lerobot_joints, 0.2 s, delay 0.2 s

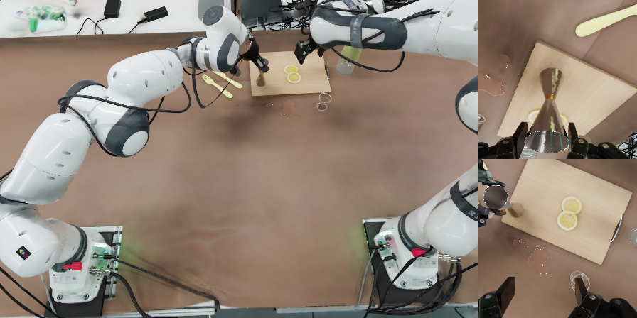R joints 41 8 -16 -112 2 130 0, 568 -256 253, 13 7 -99, 41 -91 -1, 70. L joints -43 58 2 -59 -24 146 -145, 651 -105 144, 24 -46 -86, 88 47 -1, 48. Camera -183 8 1036, 44 0 -90, -4 -100 -1
{"right_j1.pos": 40.6, "right_j2.pos": 8.0, "right_j3.pos": -16.2, "right_j4.pos": -112.1, "right_j5.pos": 2.0, "right_j6.pos": 129.7, "right_j7.pos": 0.3, "right_grip.pos": 83, "left_j1.pos": -42.9, "left_j2.pos": 57.7, "left_j3.pos": 1.9, "left_j4.pos": -58.5, "left_j5.pos": -24.5, "left_j6.pos": 146.3, "left_j7.pos": -144.8, "left_grip.pos": 56}

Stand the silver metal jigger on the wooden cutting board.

{"right_j1.pos": 40.6, "right_j2.pos": 8.0, "right_j3.pos": -16.2, "right_j4.pos": -112.1, "right_j5.pos": 2.0, "right_j6.pos": 129.7, "right_j7.pos": 0.3, "right_grip.pos": 82, "left_j1.pos": -44.9, "left_j2.pos": 60.5, "left_j3.pos": 4.7, "left_j4.pos": -55.8, "left_j5.pos": -25.1, "left_j6.pos": 145.5, "left_j7.pos": -146.8, "left_grip.pos": 9}
